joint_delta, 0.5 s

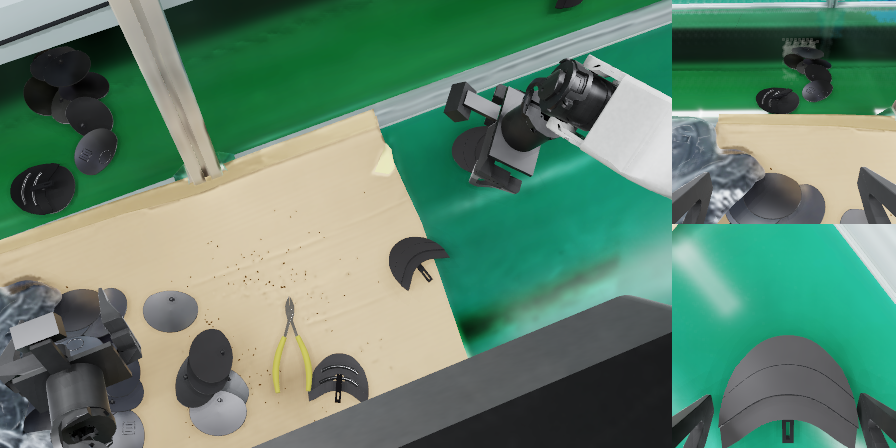R joints -5 -56 30 99 -15 -47 38, 488 -333 14, 22 27 -94, 76 -65 0, 89. L joints -32 3 2 -127 4 27 -1, 442 237 144, 93 0 -37, -1 -100 -1, 89. Camera 150 30 989, 31 -13 -94, -38 -92 0

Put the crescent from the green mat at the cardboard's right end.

R492498512497497508499439 L500500500500500500500501
